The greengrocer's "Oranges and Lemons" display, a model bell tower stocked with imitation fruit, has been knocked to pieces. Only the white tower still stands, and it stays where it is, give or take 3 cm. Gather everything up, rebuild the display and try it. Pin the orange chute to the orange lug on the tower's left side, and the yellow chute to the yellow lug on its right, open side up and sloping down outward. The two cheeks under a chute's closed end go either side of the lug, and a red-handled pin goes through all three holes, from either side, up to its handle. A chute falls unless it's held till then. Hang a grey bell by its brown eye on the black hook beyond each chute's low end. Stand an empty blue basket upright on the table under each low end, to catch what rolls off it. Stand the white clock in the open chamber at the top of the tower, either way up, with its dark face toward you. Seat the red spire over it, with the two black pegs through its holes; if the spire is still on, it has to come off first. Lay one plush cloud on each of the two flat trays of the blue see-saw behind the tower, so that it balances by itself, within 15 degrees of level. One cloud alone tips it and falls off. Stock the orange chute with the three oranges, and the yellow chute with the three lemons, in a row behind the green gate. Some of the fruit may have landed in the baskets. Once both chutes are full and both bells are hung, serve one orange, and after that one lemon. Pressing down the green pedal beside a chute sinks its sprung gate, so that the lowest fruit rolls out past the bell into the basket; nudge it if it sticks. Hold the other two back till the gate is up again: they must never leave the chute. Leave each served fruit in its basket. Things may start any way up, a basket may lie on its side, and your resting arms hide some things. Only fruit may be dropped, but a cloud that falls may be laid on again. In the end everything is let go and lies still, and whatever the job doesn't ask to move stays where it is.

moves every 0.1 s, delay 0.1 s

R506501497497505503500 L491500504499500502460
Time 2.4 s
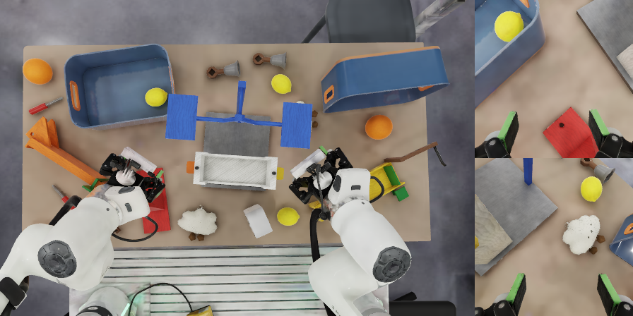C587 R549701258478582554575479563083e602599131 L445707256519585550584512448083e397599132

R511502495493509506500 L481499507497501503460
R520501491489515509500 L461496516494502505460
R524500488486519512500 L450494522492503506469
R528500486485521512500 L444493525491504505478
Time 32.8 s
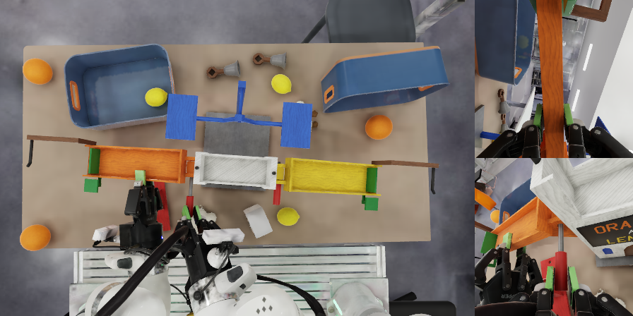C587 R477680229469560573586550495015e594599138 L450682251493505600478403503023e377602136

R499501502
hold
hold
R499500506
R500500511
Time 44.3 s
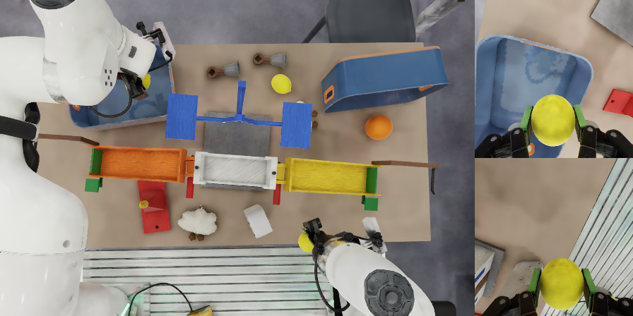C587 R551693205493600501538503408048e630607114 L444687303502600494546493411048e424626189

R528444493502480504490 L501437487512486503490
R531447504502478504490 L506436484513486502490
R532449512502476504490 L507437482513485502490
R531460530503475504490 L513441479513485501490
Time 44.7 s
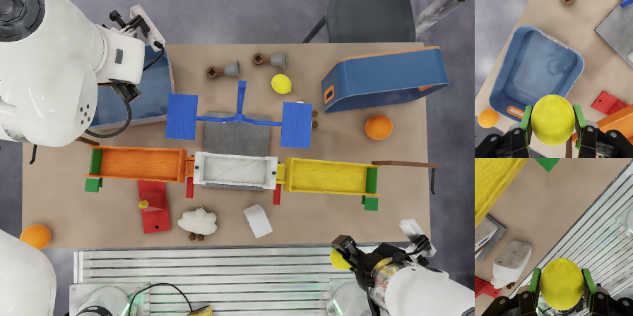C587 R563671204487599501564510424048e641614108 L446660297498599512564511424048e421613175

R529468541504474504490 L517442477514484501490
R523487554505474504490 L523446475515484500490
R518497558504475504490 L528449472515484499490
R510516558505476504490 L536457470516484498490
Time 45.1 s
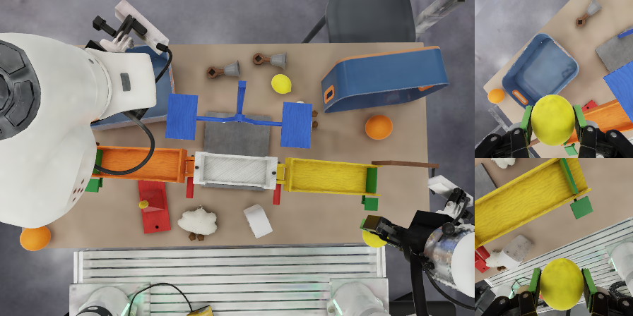C587 R574661222480598501587518454048e643613116 L454636288493595531579524444048e416605161

R506524556506477504490 L540462469517483497490
R499537543506479504490 L548474468517484496490
R497542533505480504490 L550482468517484496490
R495539517503489502490 L553493470517485495490
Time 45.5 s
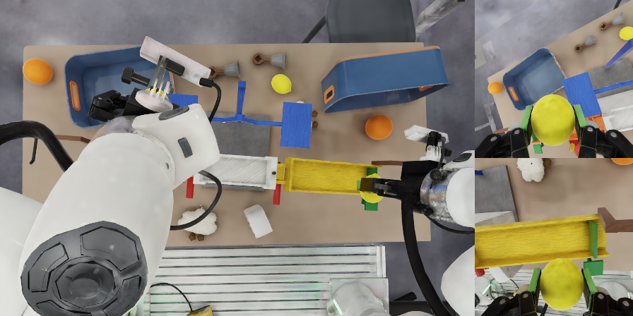C587 R576673241474597501596525486048e640608130 L473622275488585551591530470048e411602152

R496531508502497501490 L556498471517487495490
R496520502 L555506474511491496490
R499515502 L554511475507494497490
R501507502500500500514 L555517478503496498490
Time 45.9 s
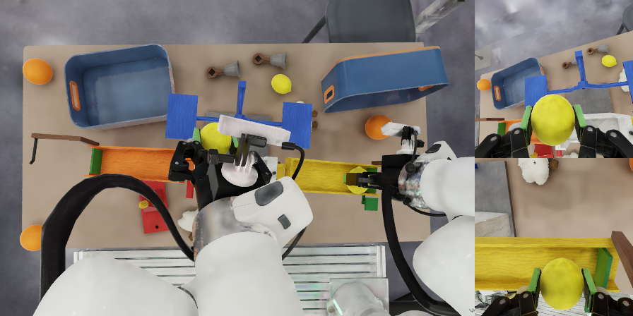C587 R574686244473596501596527493048e639607134 L497624263485575564595528490048e416602148

R500500502500500500514 L555519478
R503486502500500500514 L553523480
R506476501500500500508 L553526481
R515460503499504502500 L552530483
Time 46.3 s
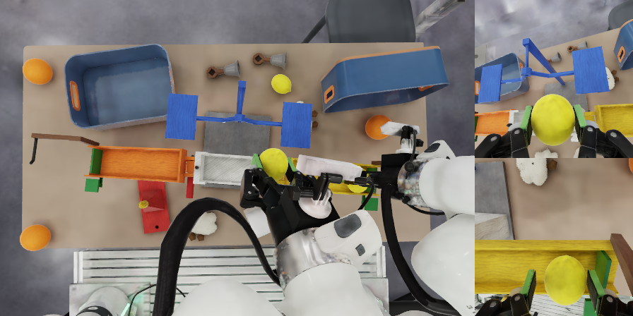C587 R575684245473596501596527493062e639607134 L520634254484574565596527492048e430607149

R522452505498508504500 L552531484
R535452514496515506521 L550535486
R541457521494520508521 L549537487e538530510
R549475530493521509518 L547540489e537533511
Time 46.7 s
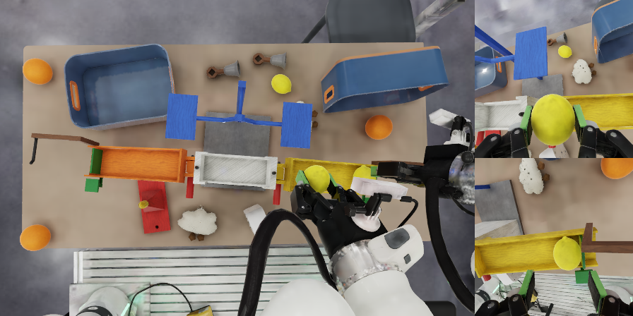C587 R586666248467594502591533475068e639607132 L542649247484574565596528492048e446617150

R551486534493521509510 L545540492
R551504537492521508500 L540544496
R548512537492520508500 L535548498
R543527536491520509500 L517540506
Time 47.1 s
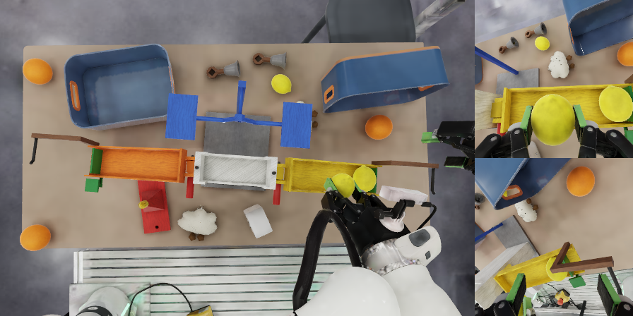C587 R608664262456590504573538444083e634605139 L560669244483574565596528493048e460630154

R533531531492517509500 L504529511
R521524521495511506500 L497510508
R516533520494513507500 L498506504
R517546521490519509500 L500509502
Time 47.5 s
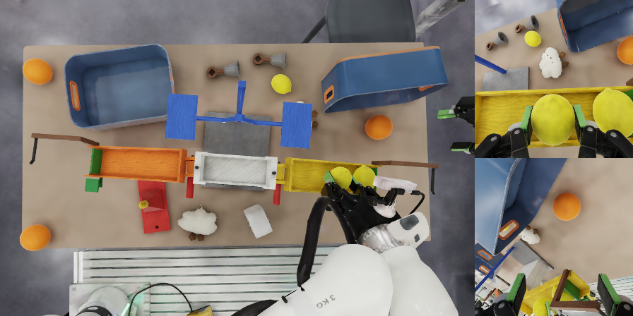C587 R620676272448585506554538424083e631606152 L562680247484574565596528493048e463635156

R509564519488520511500 L499508503501500500514
R499563516488520510500 L499502503501500500514
R488549509489518508500 L499498500500499500514
R482542506490516507500 L499497500500499499508
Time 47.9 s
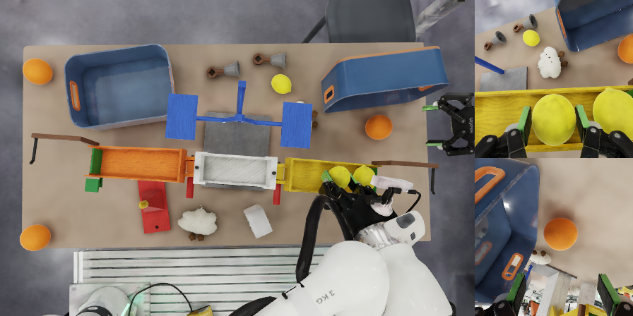C587 R621701278437578507524528407083e644614160 L562683248484574566596528492058e463635156

R484527504494511506500 L500497500
R491517504497507503500
R498503503499503501500
R500499503
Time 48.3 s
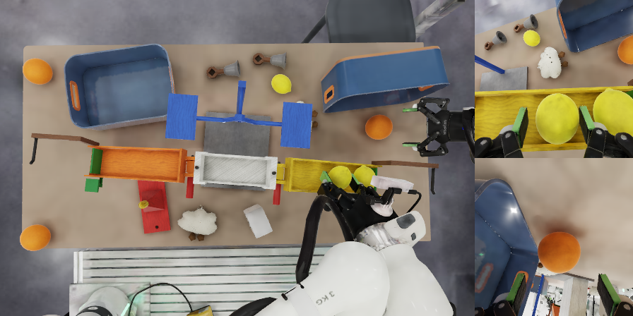C587 R615712279433574509509520402083e648618162 L562682248484574566596527493062e463635156

R502497502
R503497502
R502497502
R501497502
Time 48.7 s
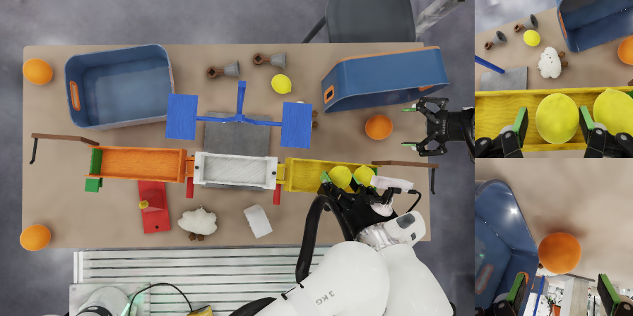C587 R615712279433574509508519402083e648618163 L562682248484574565596527493062e462635156

R500498501
hold
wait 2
R503506502 L502492493
R506513505 L503484485
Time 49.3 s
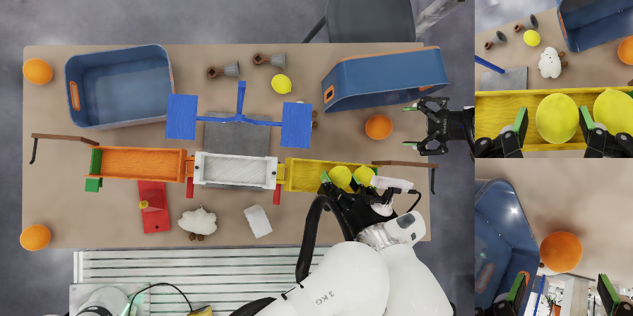C587 R616712279433574509508520402083e648618163 L562682248484574565596527493062e462634155

R497520505 L504468473498504500500
R487522505 L504459468496509500500
R481521504 L492449471492516499478
R482521504 L480448477489522498478
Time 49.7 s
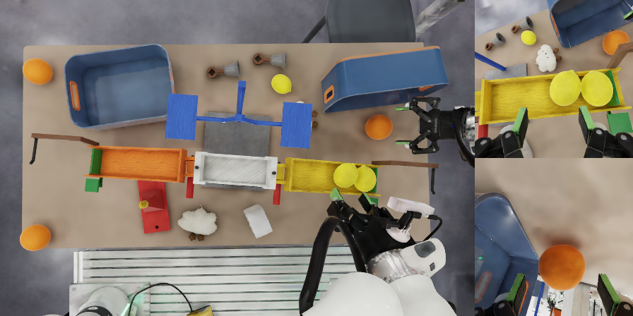C587 R613719281433574509509520402083e650621166 L564668237490577563595526483061e457628152

R487517503 L464452489489524496481
R490514502 L455457498490523496490
R496506501500500500460 L449469506492521496500
R499503501500500500460 L447472510493520496500
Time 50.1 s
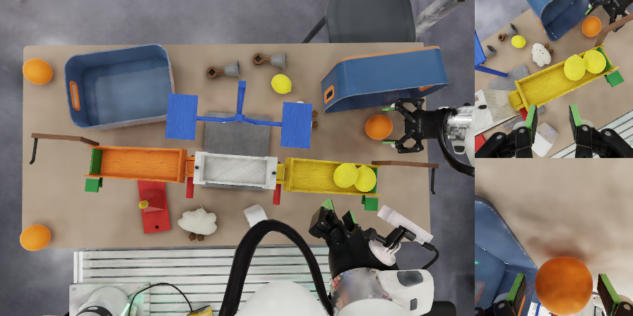C587 R608725281433574509508520402081e651623169 L549647232513585551585517450040e432608149

R501501500499500500460 L443480516495519495500
R500501500500500500460 L443483519495519495500
R500502500500500500460 L442490524496517495500
R500502500500500500460 L443492525497516495500
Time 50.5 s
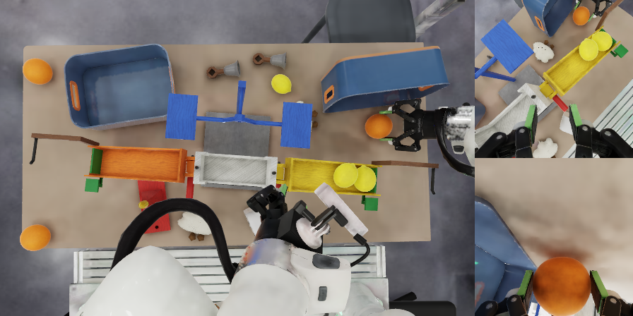C587 R608725282433574509508520402066e651623169 L525637239530587538569508428040e409600145

R500502500500500500460 L444496527498516495500
L444499527498516494500
L444503531498515494500
L445506531498514494500
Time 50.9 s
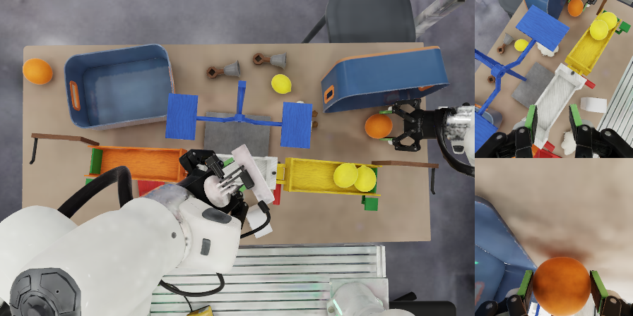C587 R608725282433574509508520402066e651623169 L500635250544585527551501414040e395599143

L446509531499514495500
L447510532499514494500
L447513533499513494500e505501511
L448515536500513494500e515501517
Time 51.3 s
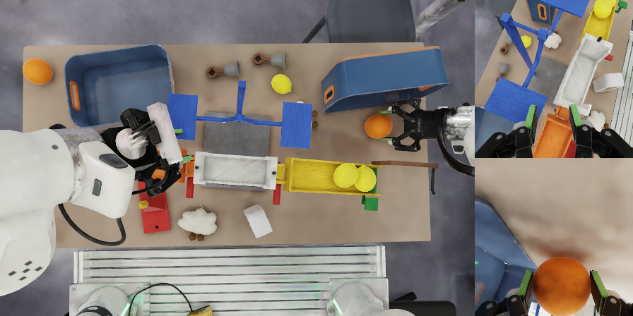C587 R607725282433574509508520402066e651623169 L477639263555582516533496406040e390600145

L451518537500512494500
L452519537500511494500
L451521538500507497500
L453523538500504499500
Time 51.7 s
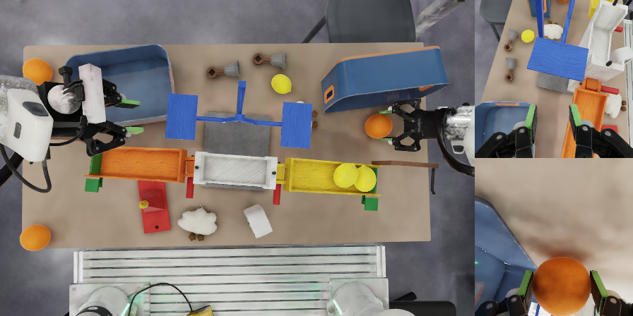C587 R607725282433574509508520402066e651623169 L455647277563577507518494402040e398602154

L455526538
L454528538
L454530538
L457530538
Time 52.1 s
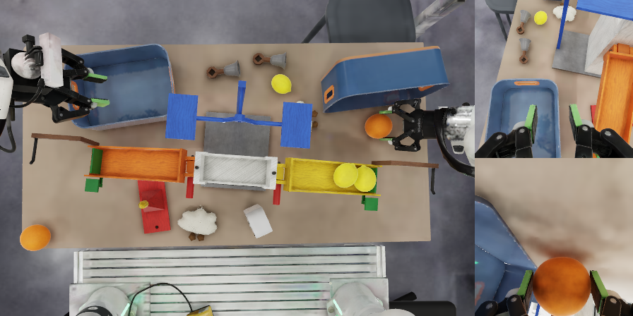C587 R607725282433574509508520402066e651623169 L435659292564577505515494401040e408608171

L459533538
L460535538
L462538538
L465539538
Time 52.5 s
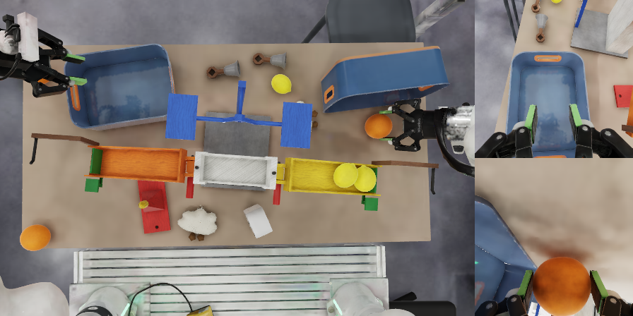C587 R607725282433574509508520402066e651623169 L417674307564577505515494401040e408621190

L469543537
L471545537
L481544531
L489541526
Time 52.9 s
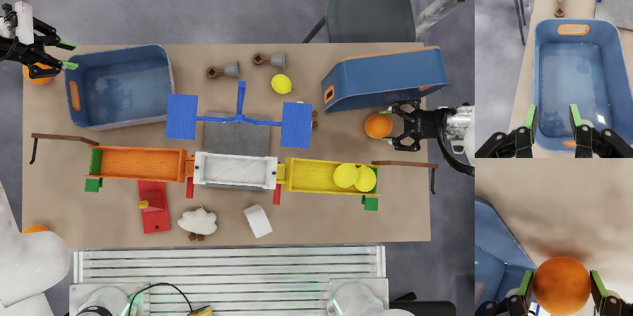C587 R607725282433574509508520402066e651623169 L404693321564576505515494401040e399638205

L500527515
L503517510
L502506503
L500503502
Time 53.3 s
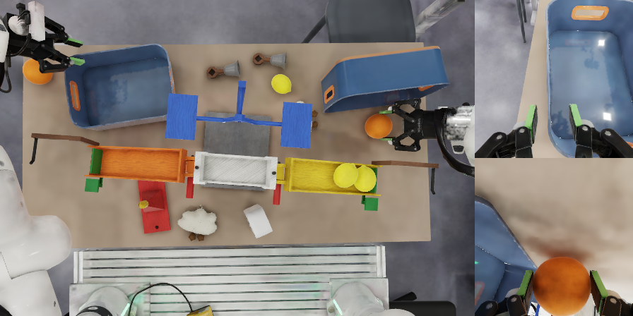C587 R607725282433574509508520402066e651623169 L404703327565576504515493401040e395649210

L499502501
hold
hold
hold
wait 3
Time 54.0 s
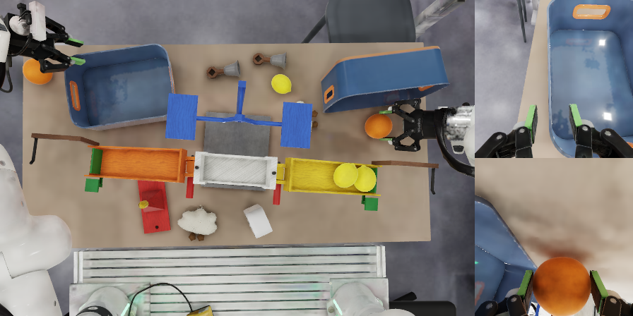C587 R607725282433574509508520402066e651623169 L403703327564577505515494401040e395649210

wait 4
R500502500500500499517 L505506501
R500502500500500499517 L510512501
R500502500500501500517 L516519502
R500500500499501500511 L517520501
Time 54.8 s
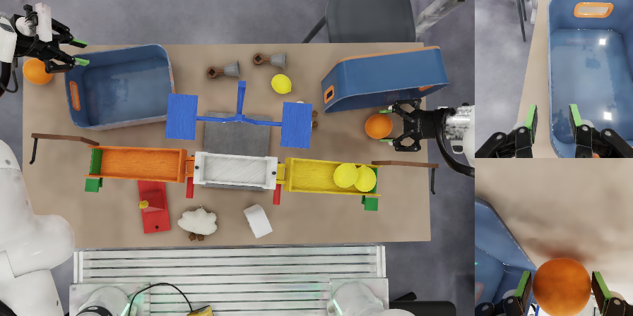C587 R607726282433574509509520402075e651623169 L406707328564577504515493401040e396649210

R495498500 L513516501
R490498500 L510512501
R488499500 L505505501501500499460
R490499500 L502501500500500499460
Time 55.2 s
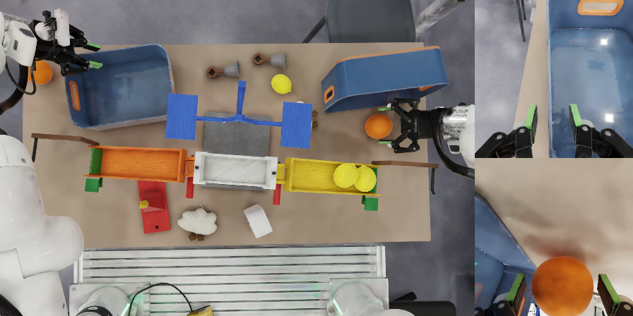C587 R605725282433574509508519402083e651623169 L411713328564577504515494401038e400650211

R495499499500500500460 L500499500500500499463
R498499499500500500460 L500498499500500499472
R500500500500500500460 L501499500500500499481
R500500500500500500460 L501499500500500499490
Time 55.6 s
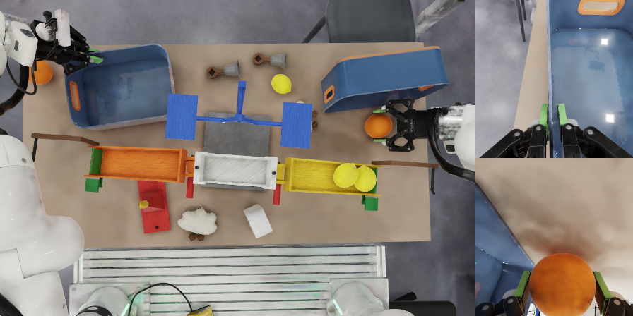C587 R603725282433574509509519402069e650623170 L411713328564577505515494401007e400650211

R500501499500500500460
R500501499500500500460
R500500499500500500460
hold
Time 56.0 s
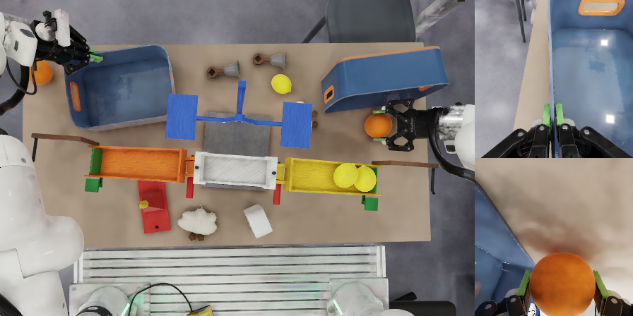C587 R603725282433574509508520402067e650622169 L411713328564577505515494401004e400649210

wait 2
R500489500502500500490 L499491496
R500478500503499499490 L499483492
R498462501513494495490 L492483470
R497473501511494495490 L492493469
R495471500514494494490 L489499453
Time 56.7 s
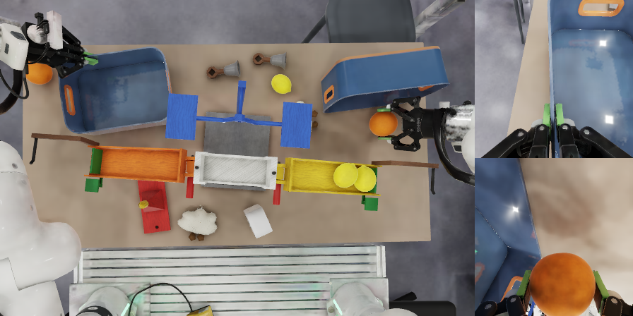C587 R603716282436576513515529405067e647618164 L409708322565576504514493401004e402642206

R492461503520489492490 L486498448
R489442503524488490490 L479495432
R484439499522487488490 L478493434500496501497
R482439502522486488490 L478496440500493502497e490452445
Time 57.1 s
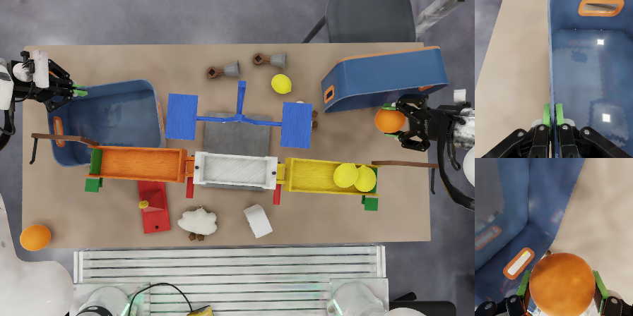C587 R599699283443578526535551421067e641611154 L402706300565576505515493401004e407623191

R480436502521485488490 L481498449500483503497e483453434
R477436501520485488490 L481497453499475504497
R473436501519485488490 L485498462500471504497
R473437501518485487490 L489499469500471503497
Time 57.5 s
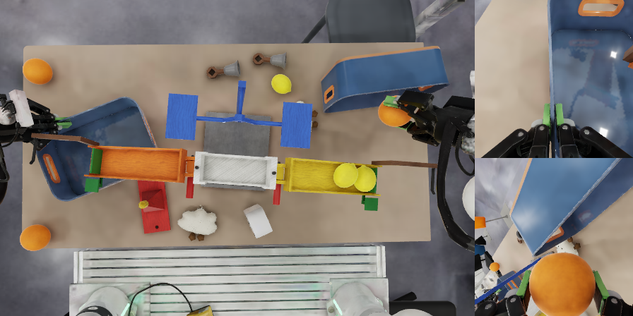C587 R589674284450578538560563450067e636606143 L394705280558579521542493409004e399606165

R469438500516485487490 L488498476501471501497
R466440499515484487490 L487498475501472501497
R462444497514482486490 L485499475502471500497
R459447495514482486490 L484500474503471499497
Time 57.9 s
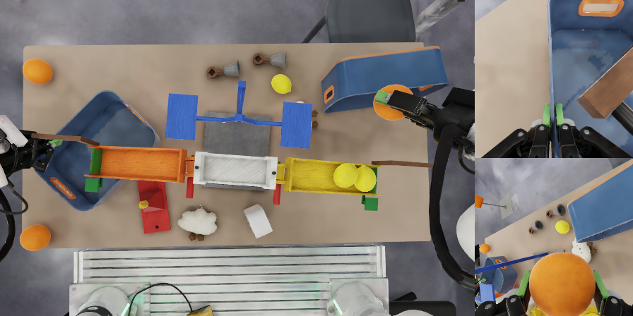C587 R575650284455577545580557483067e634605140 L388704270543579544576494435004e380601138

R453452495513481485490 L475502467503479498497
R450456495513480485490 L467502462502486499497
R448462494511478485490 L467511476500494499496
R448464493511478486490 L473521492
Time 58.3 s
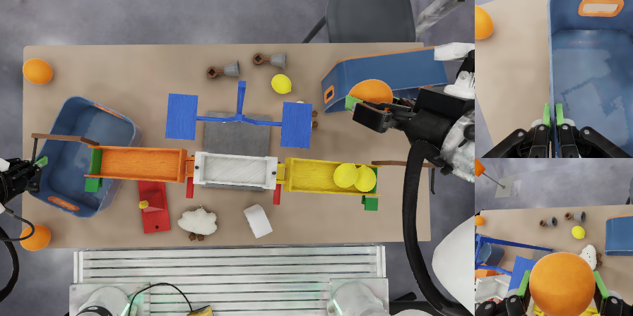C587 R555632281458578547591537519067e627603142 L377705257531577556591494459004e375604121

R447470492509477487490 L488524505
R445473492508476487490 L495516506
R445480491506475488490 L502505502501499500530
R445482492506475489490 L499502500501499500530
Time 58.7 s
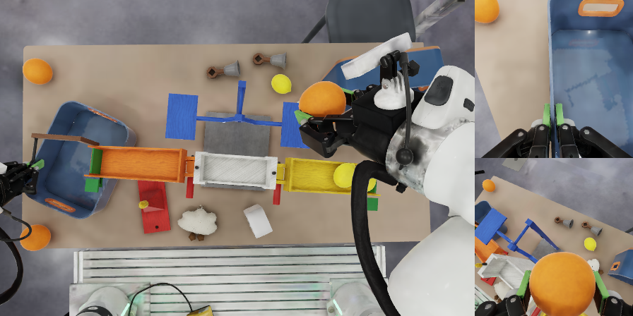C587 R532623276458580542583515554067e616601148 L372712256531577556591494459005e373604124

R446489490504474491490 L500500500501500500528
R446493490503473492490 L501501499500500500519
R448499489501472494490 L501501499500500500511
R449501489500471496490
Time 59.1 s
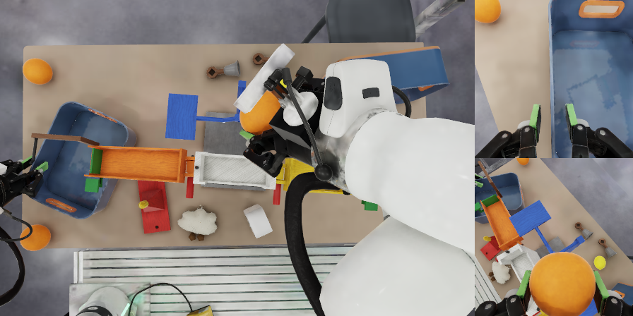C587 R509621271455584530556501583067e597601153 L372712257530577557591494459032e373604124

R450505488498471500490
R451507488497472502490
R446510487497479503490
R440510487497485503490
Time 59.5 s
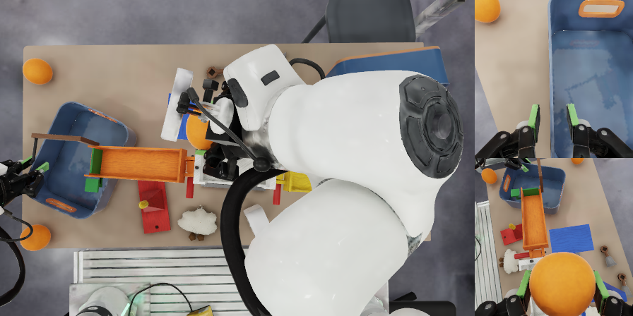C587 R488626266448585508519503598067e574607159 L372712256530577557591494459034e373604124

R435515487499492501490
R439520491
R441524490
R443527489
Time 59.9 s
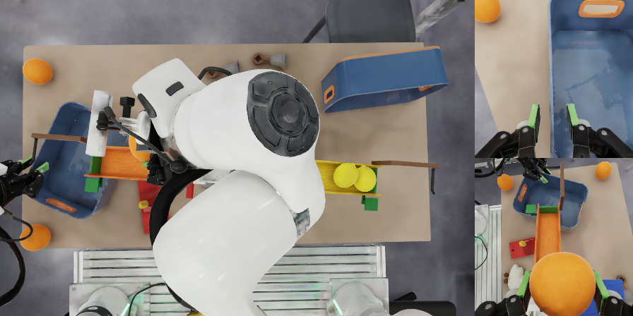C587 R463636262447585500509505599067e561616166 L372712256530577557591494459034e373604124

R448535492
R450539492
R455543492
R459546492
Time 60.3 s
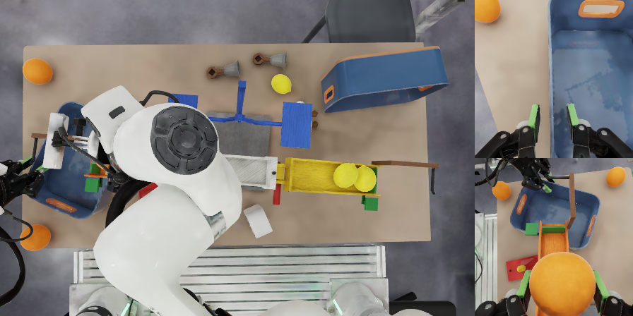C587 R442654259447585500509505599067e551625168 L372712256530577557591494459034e373604124

R467551494
R472553495
R481541497
R486528498
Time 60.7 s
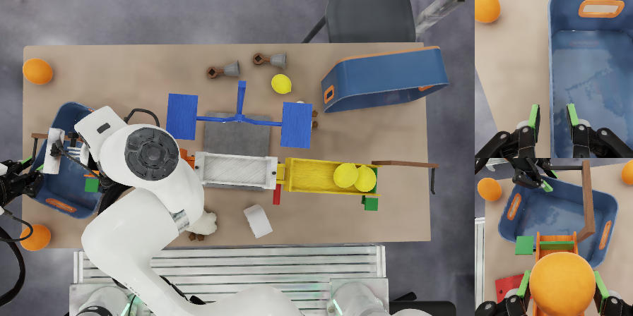C587 R429677257448585501509505599067e544631167 L372712256530577557591494459034e373604124

R491515498
R492511498
R494504498500500501514
R496497498500500501514
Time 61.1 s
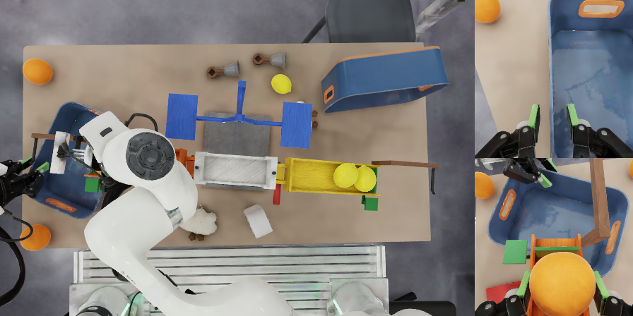C587 R427686257447585501509505599067e542634168 L372712256530577557591494459034e373604124

R498493498500500501514
R498494498500500501508
R498496498
R498496498
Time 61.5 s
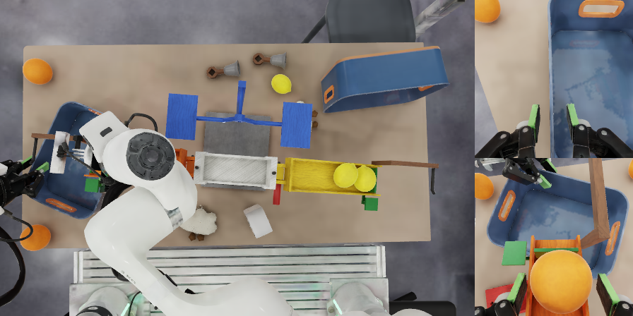C587 R426685257447585501509505599081e542634168 L372712256530577557591494459034e373604124

R499497499
hold
hold
hold
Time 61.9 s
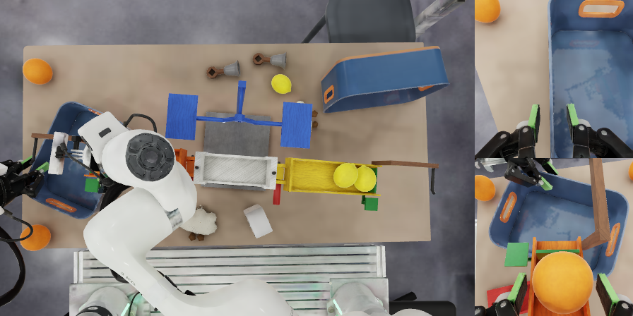C587 R426685257446584501509505599081e543633167 L372712256530577557591494459034e373604123

R506491499 L496492494
R512481499 L493483488
R523465498504498502500 L483469486500500500523
R530456498508496504500 L476462490499501500523
R538452497514494507460 L484469511493494494520
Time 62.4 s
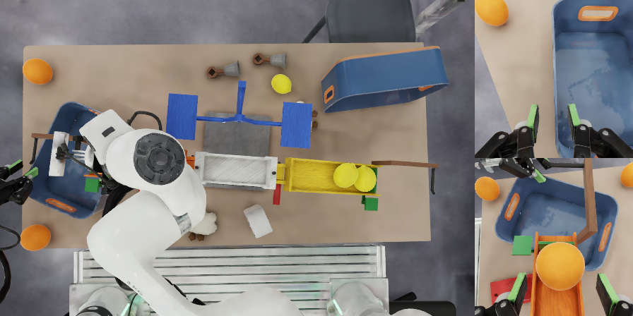C587 R432674257445583503507501600081e548627164 L367704253530576558591495459040e376604117

R542453498519493508460 L497479530487487488511
R548458498520494508462 L510491538483484487500
R551461498518494506471 L513494534482483486500
R555464500517495505480 L515493527483482486500
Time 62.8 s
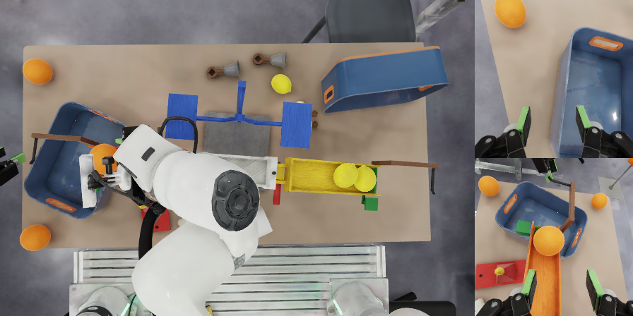C587 R449654257435574518499475597055e568609154 L367696263532581549595474480056e382601127

R556465501517496505489 L518494528483481487500
R557470500518496505500 L527497532482481488500
R558473499517496504500 L531498534482481489500
R561476501517497503500 L536498534482481489500
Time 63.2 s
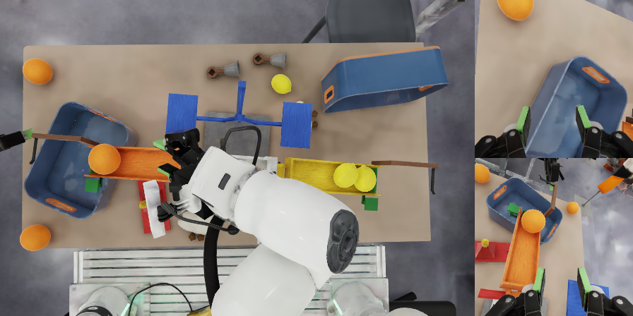C587 R472639258428562531496451587039e595600149 L376694275536585538588456516056e388600143

R563477502517497503500 L539498534481481490500
R564482502516498503500 L545500535481480491500
R564485502516498502500 L548501536481480492500
R564488503517499502500 L553503534482480492500
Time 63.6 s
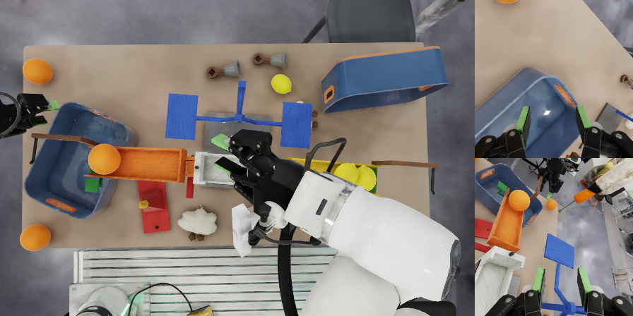C587 R498629259424550542495431573039e621601144 L393693288539589526571454553056e395603160

R564490503517499502500 L554504533481480493500
R566496504516499501500 L557505531481480494500
R566498504516499501500 L559506531481481495500
R566502506517500501500 L559508529482481496500
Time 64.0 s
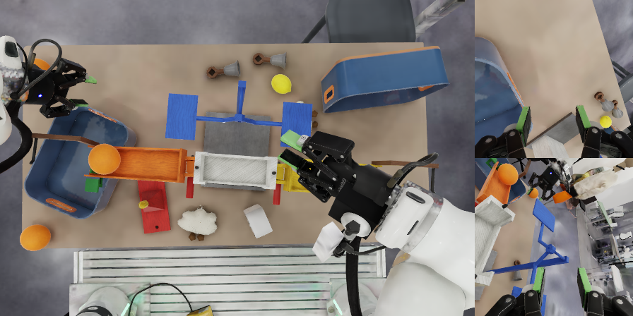C587 R525625261422536552496416553039e643610138 L416695301541590514546466582056e405610176

R565505506517501501500 L559508527482481497500
R564509506517501501500 L560509525482482498500
R564510506517501500500 L560510524482482498500
R563516508516502500500 L560513523486487499500
